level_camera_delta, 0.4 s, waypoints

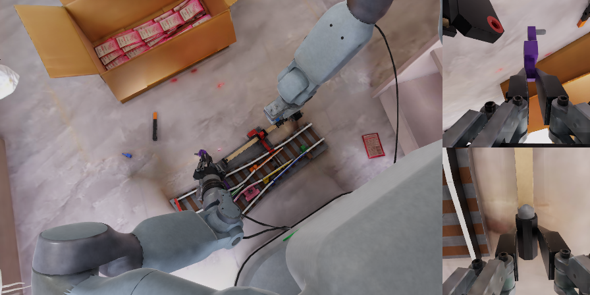R 227 1038 376, 13 99 7, -58 1 81, 20. L -52 963 226, -19 63 75, -94 -34 5, 10. Camera 1089, 0 97 25, 100 0 0

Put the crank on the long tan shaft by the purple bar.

R500500500500500500480 L534515507513464479490
